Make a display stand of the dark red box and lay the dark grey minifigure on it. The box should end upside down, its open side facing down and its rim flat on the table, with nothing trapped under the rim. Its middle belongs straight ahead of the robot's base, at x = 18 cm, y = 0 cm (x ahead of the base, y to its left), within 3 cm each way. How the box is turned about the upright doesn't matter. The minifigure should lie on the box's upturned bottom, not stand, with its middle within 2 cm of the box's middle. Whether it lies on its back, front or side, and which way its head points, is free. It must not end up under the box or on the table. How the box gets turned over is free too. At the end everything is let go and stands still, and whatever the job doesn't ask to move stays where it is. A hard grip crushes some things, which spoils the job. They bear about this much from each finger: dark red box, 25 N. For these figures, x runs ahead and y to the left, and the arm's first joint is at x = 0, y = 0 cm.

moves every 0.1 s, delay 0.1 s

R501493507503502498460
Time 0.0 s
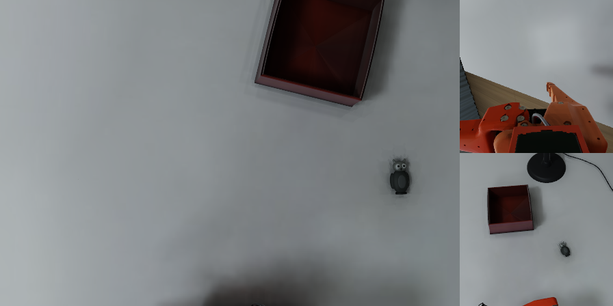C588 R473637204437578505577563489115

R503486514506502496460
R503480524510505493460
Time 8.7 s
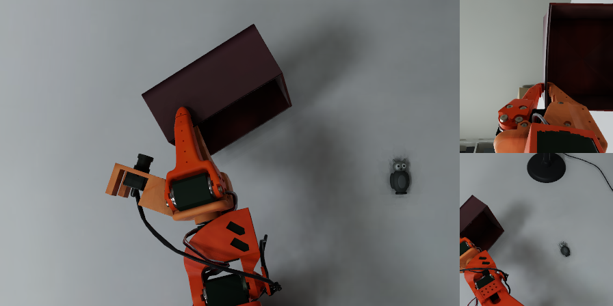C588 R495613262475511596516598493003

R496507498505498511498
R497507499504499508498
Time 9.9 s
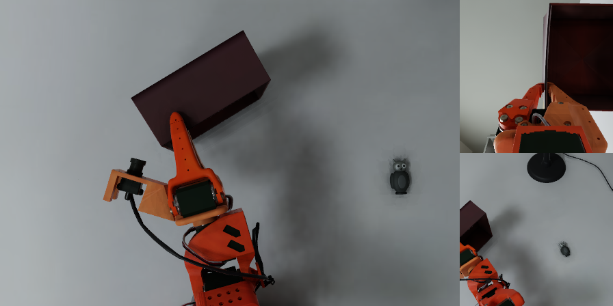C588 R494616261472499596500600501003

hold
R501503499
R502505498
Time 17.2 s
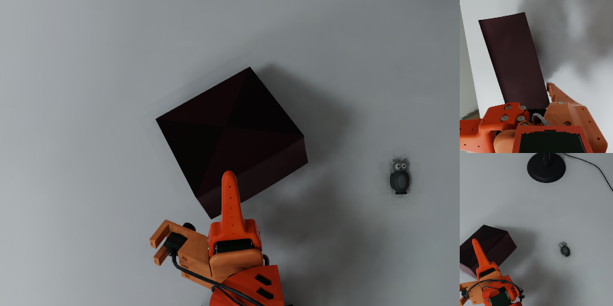C588 R507636242493573568508569428115

hold
R502505497497501500500
R504511494492502499500
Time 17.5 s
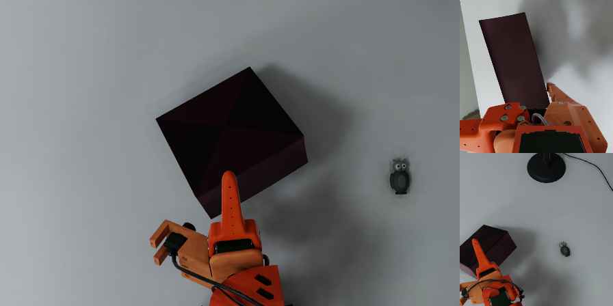C588 R507636242493573568508569428115

R505515493490503499500
R505517492490503499500
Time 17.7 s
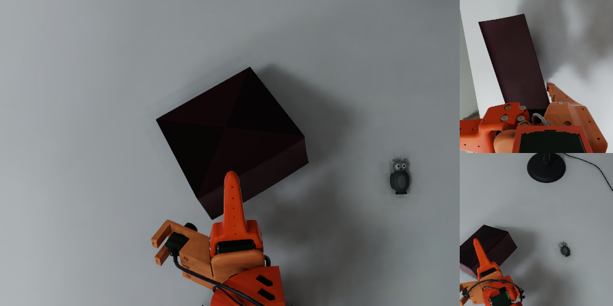C588 R508637241495575566506567426115

R504518491490503499500
R504518492491503500500
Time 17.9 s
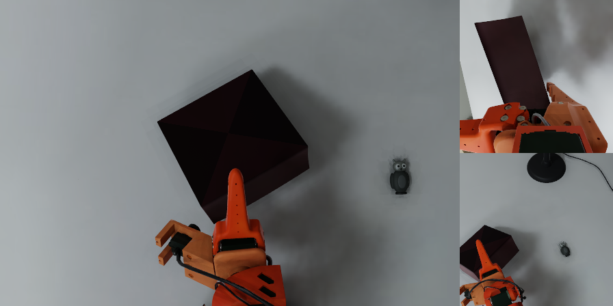C588 R509640240496579562505562422115

R504518494491503500500
R503519494490502499500
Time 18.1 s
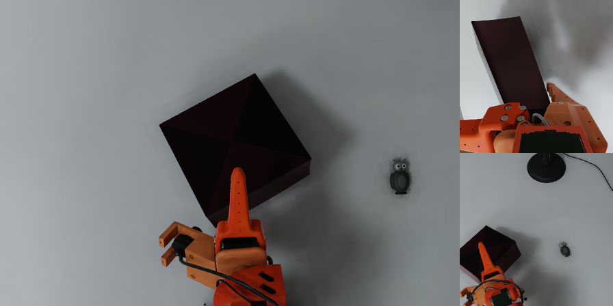C588 R510643239497582558504558418115

R503520494489501499500
R502519494489502500500
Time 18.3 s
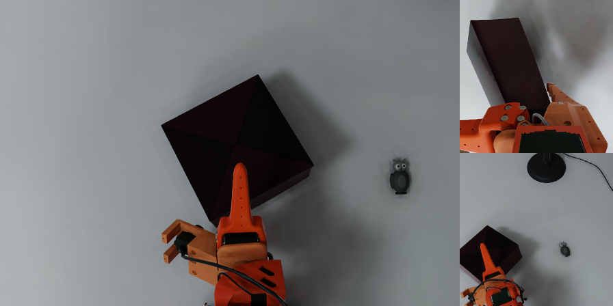C588 R510647239498584554503554416115

R502514493490502500500
R503509490491502500500
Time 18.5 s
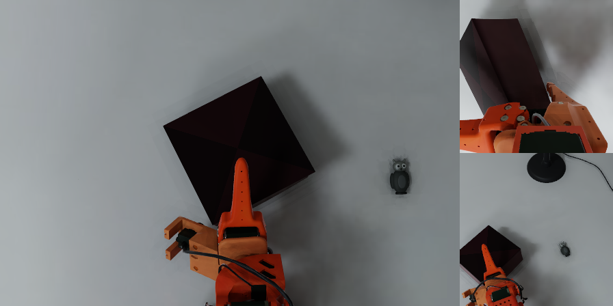C588 R510650237499588547502547412115

R504505492493503500500
R504504492494503500500
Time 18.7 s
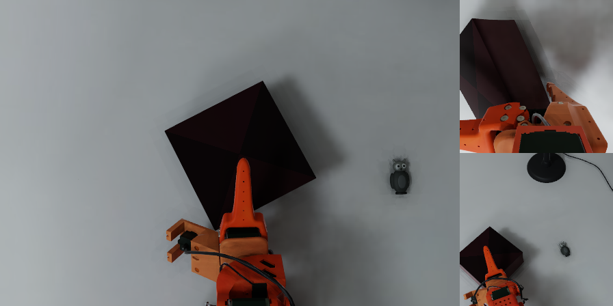C588 R511650236500589545501545411115

R504503492493503500500
R504502491491503500500
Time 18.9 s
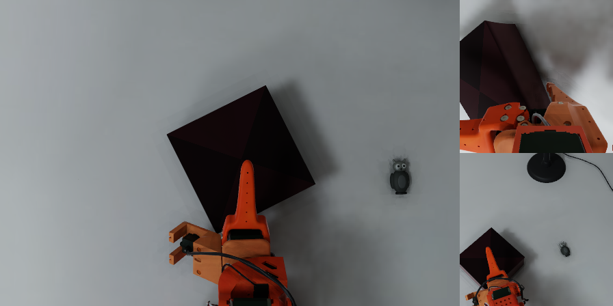C588 R512651234501592539498539408115

R504501492491504500500
R503501494493503500500
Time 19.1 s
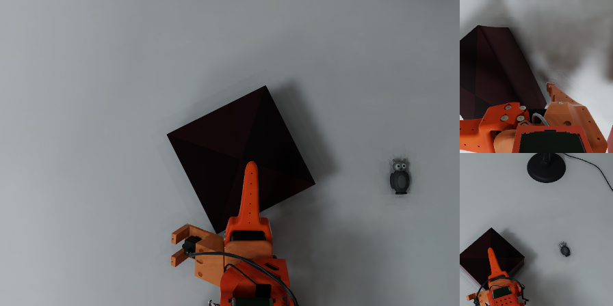C588 R512651233501593536497536407115

R502502496495501500500
R500502497
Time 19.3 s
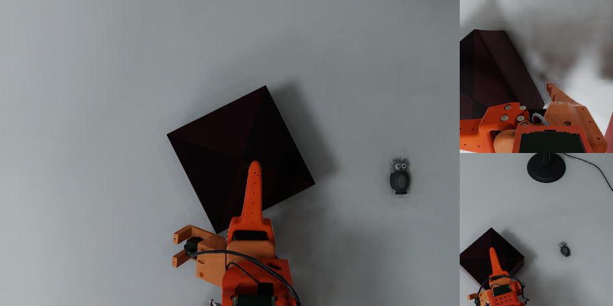C588 R513652233502594533495533406115

R500501498
hold
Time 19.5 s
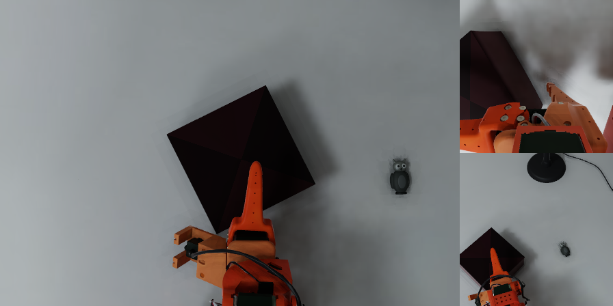C588 R513652232502595532495532405115

hold
hold
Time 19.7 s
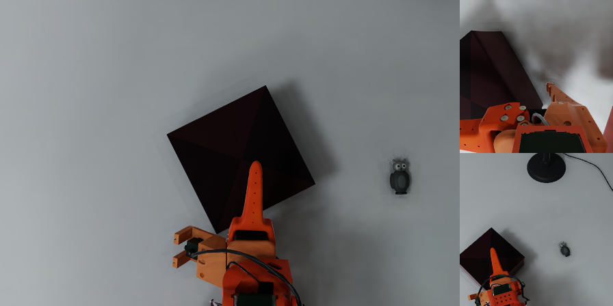C588 R513652232502595532495532405115

hold
hold
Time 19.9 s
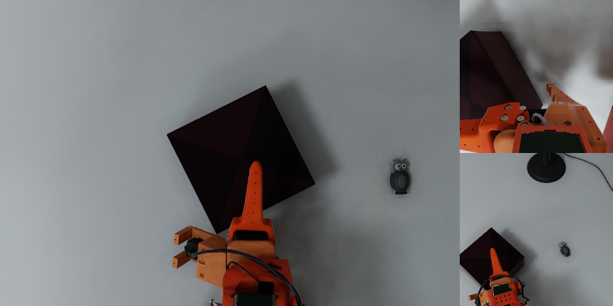C588 R513652232502595532495532405115

R500493500
R500486500
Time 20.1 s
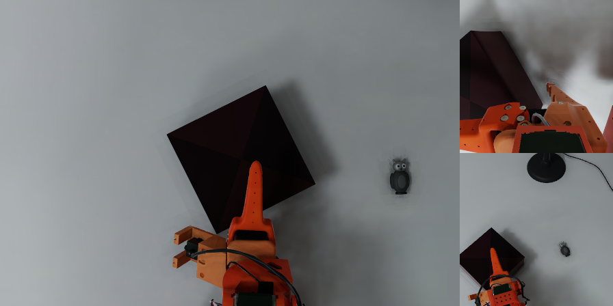C588 R513650231501596529495529404115

R500473503
R501464503503501500500
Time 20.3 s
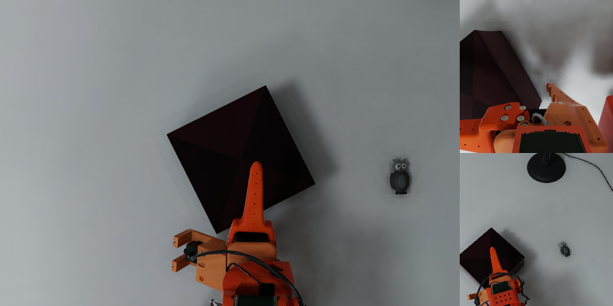C588 R513645232501596529495529404115

R503463506502506501500
R505466508500510502500
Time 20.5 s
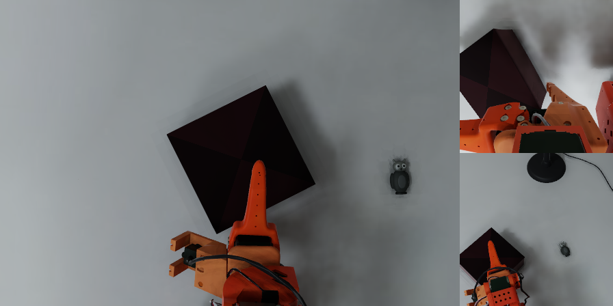C588 R513638233502595532494532405115

R509476511496516503500
R512484513494520504500
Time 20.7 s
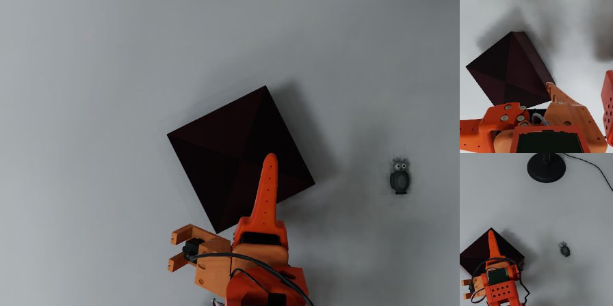C588 R515632235503595530483530406115

R515489515493523505500
R517491518493524505500
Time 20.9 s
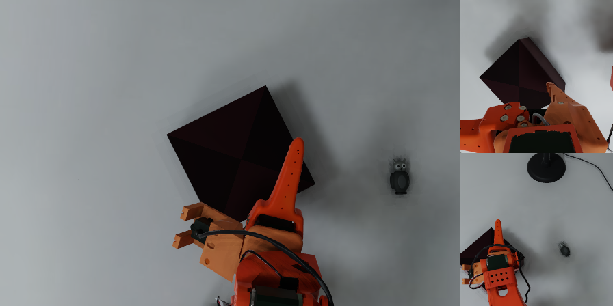C588 R518629240504597525464525410115

R519496519492524505500
R520499519492524505500
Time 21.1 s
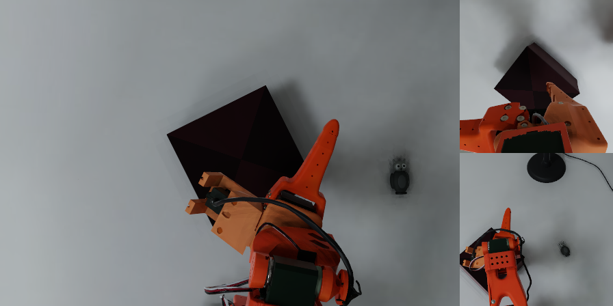C588 R522628244504598520448520417115

R521504519492524505500
R523508520493525505500
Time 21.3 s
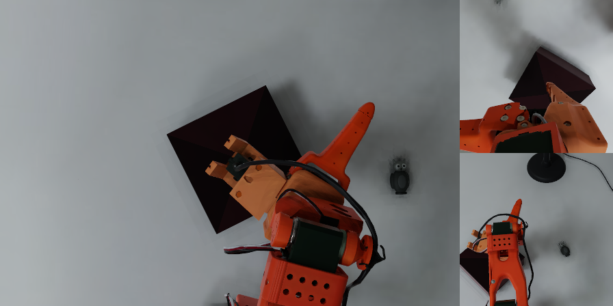C588 R527628249504599516434514427115

R525514517493525505500
R526516516493524504500
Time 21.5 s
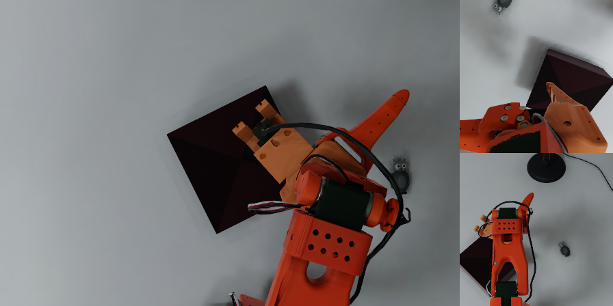C588 R531630252504599512424511436115

R526522512493525505500
R527526510493525504500
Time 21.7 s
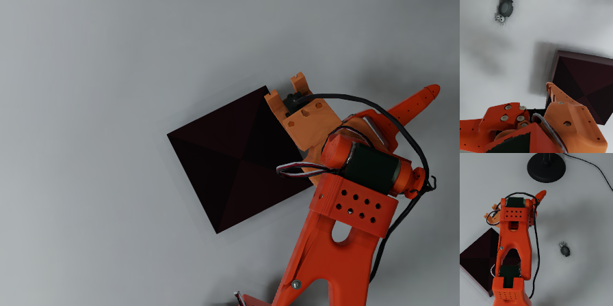C588 R537635255502600507412505453115

R524525507493521504500
R519523504494518503500
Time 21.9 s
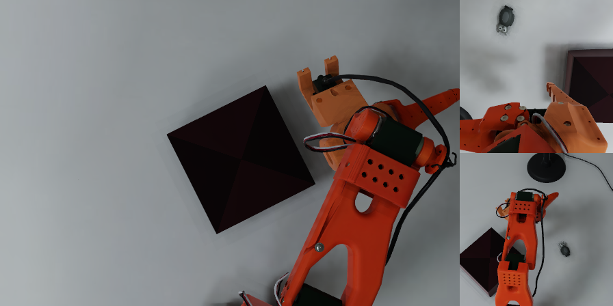C588 R541638257501600503407502463115

R512516502496512502500
R508510500497508502500
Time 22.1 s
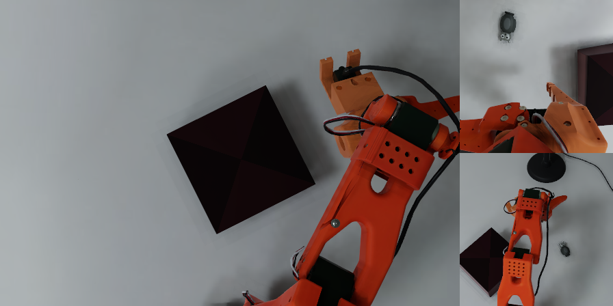C588 R544642257499600500404499473115

R504505500499504501500
R502502499
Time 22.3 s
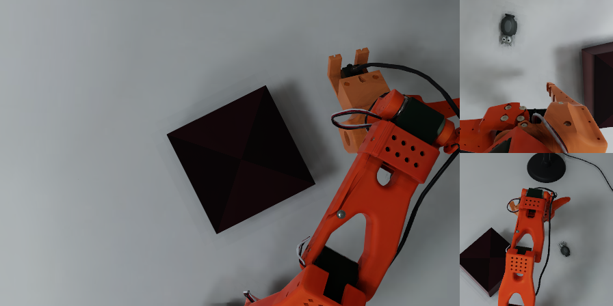C588 R545643258499600500403499475115

hold
hold
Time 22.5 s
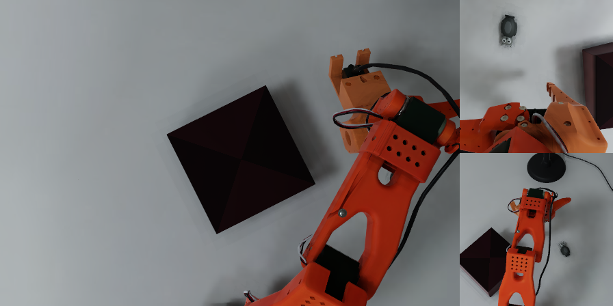C588 R545643257499600500403499475115

R506502493499505500460
R512505486499508500460
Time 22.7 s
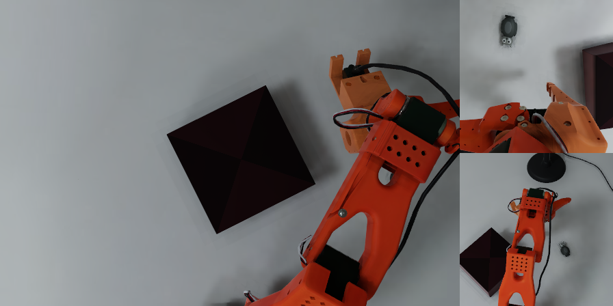C588 R546644256498600499402498478096

R521507478500514500460
R526507474500517500460
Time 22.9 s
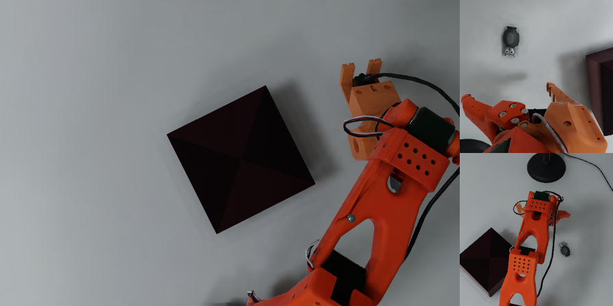C588 R551645252498600499401498488068

R523509476500515500462
R518511481500512500474
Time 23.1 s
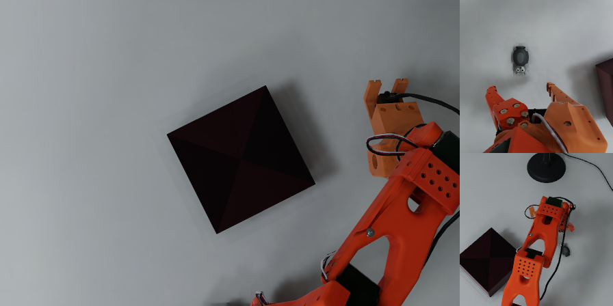C588 R554647248498600499400498496047

R510510489500507500489
R505510494500504500500
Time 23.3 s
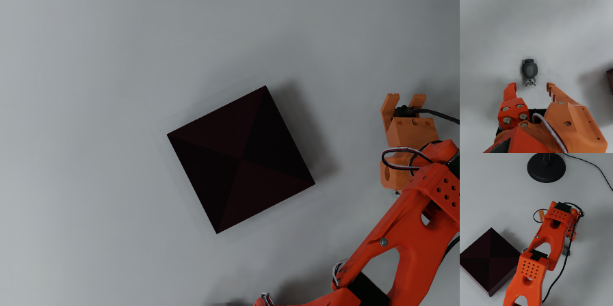C588 R557649246500600501400500501036

R500513497
R499515497
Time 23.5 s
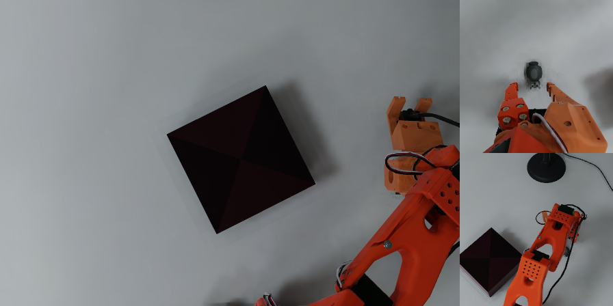C588 R558651246500600501400500502036

R498510498
R498504498
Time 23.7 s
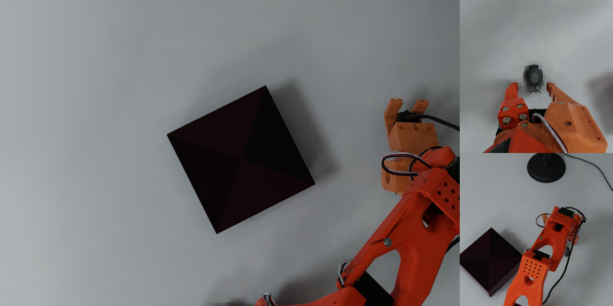C588 R558652246500600501400500502036

R499502499
R499502499
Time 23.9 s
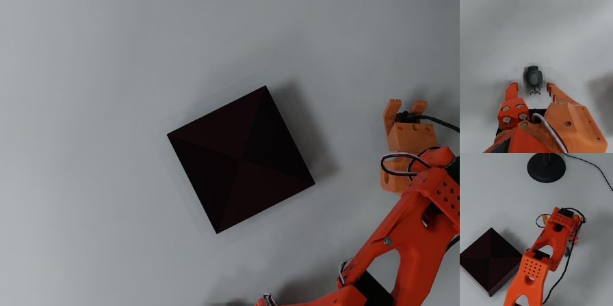C588 R557653245499600500400499502036

R499502499
R499501499
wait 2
R500502499
R500504499
R500505500
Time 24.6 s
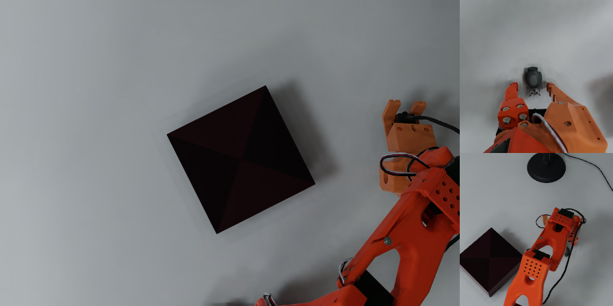C588 R557653245499600500400499502036

R500504500
R500504500
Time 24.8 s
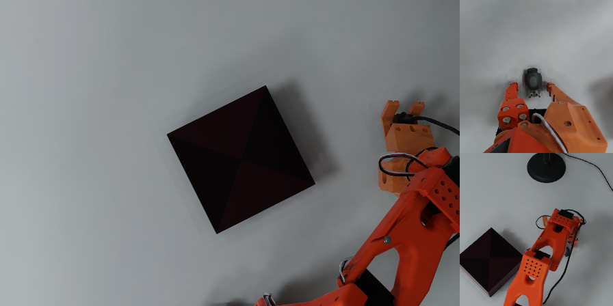C588 R558654246500600501400500502036

R500506500
R500500500500500500500
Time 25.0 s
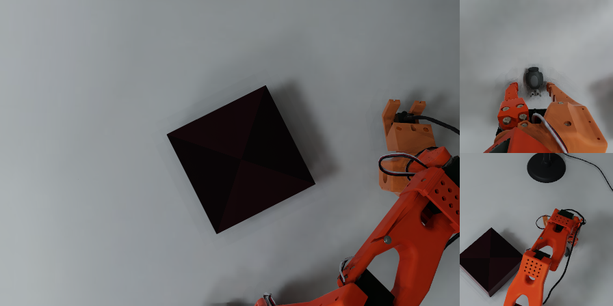C588 R558654246501600502400501502036

R500500500
hold
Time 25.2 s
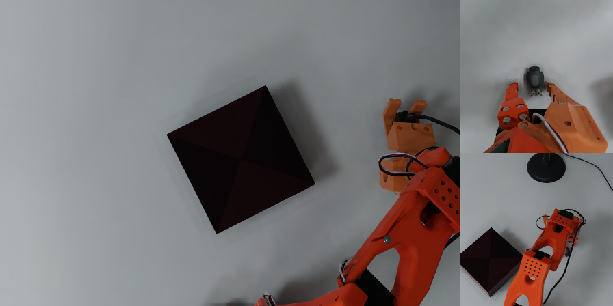C588 R558654246501600502400501502036

hold
R498501498500500500471
R497500497500500500471
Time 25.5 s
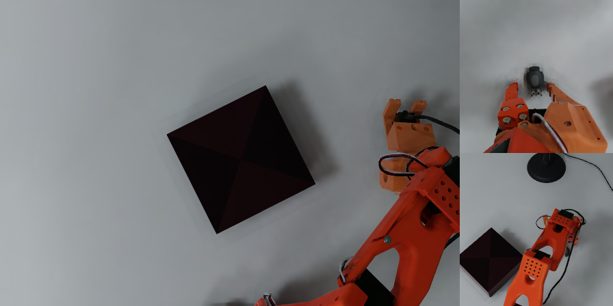C588 R558654246502600503400502503027

R497500498499500501480
R497501499499500501488
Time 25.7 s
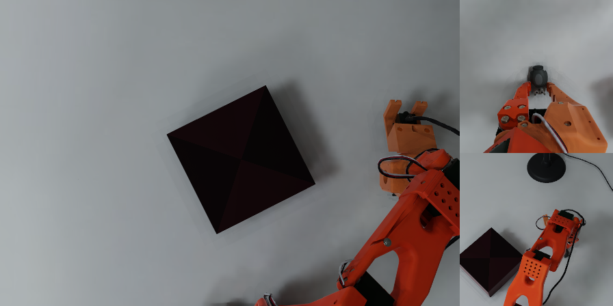C588 R558654246502600502400502503020

R498501499499500501488
R498501499499500501488
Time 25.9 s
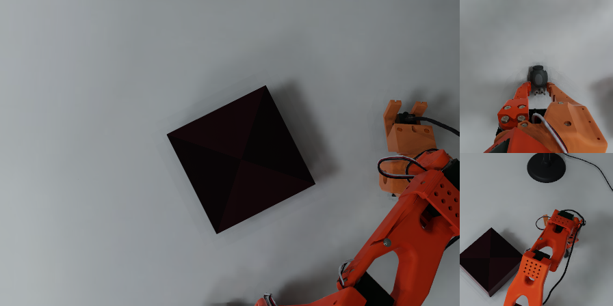C588 R558654246502600502400502503020

R486483501499498501490
R475466503500495500490
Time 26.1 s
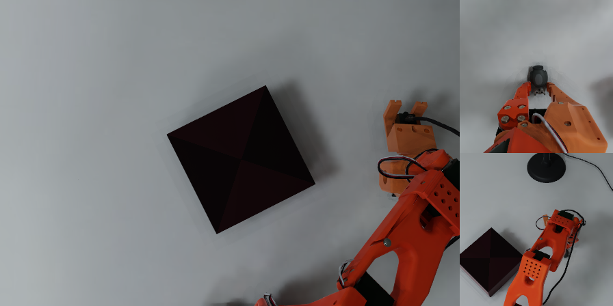C588 R556653244498600499400498504020

R470456507502492498490
R468455508503492498490
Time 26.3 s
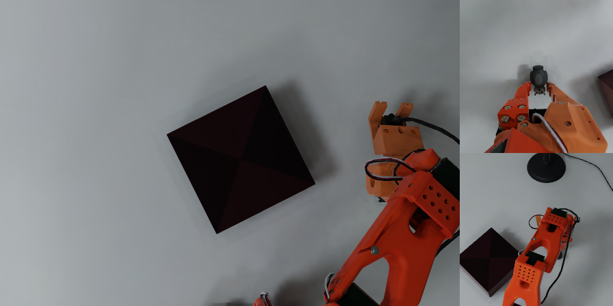C588 R548643245498600499400498498020

R466468507502490498490
R466480508503489498490
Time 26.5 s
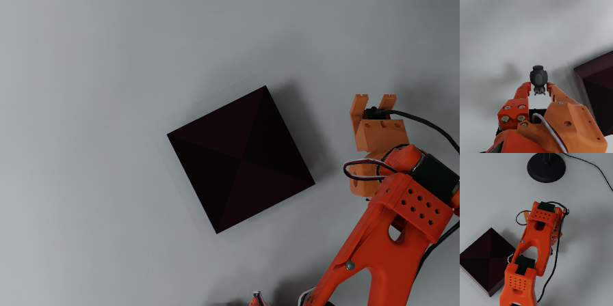C588 R543638246499600500400499494020

R468486506502490499490
R467490506502488499490
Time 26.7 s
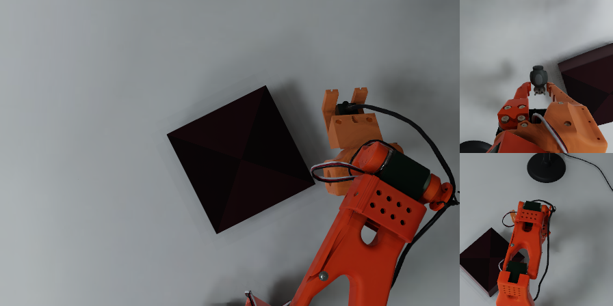C588 R535636247499600500401499485020

R464495506502486499490
R465497505501487500490
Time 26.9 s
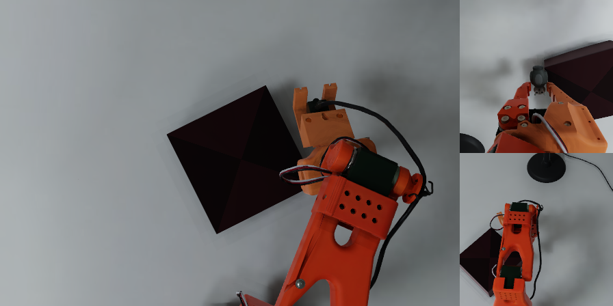C588 R527636248498600498403498477020

R468499506502488500490
R473501505503489500490
